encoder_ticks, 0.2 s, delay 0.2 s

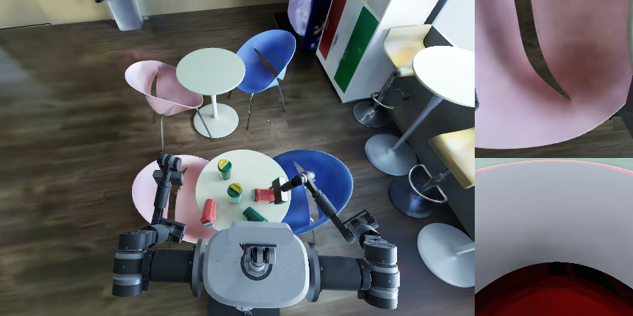R joints -62 74 53 -81 47 79 115, 496 -130 30, 7 41 -91, -99 -9 -11, 80. L joints -110 -90 103 -109 -4 131 -15, 469 440 164, -4 3 -100, 0 -100 -3, 80. Camera -128 49 1456, 53 2 -85, 4 -100 0
1342,2889,2648,1130,2586,2944,3353,80,800,1019,3219,809,2004,3538,1883,80

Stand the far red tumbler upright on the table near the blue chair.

1454,3038,2555,1241,2350,3136,3476,80,800,1019,3219,809,2004,3538,1883,80
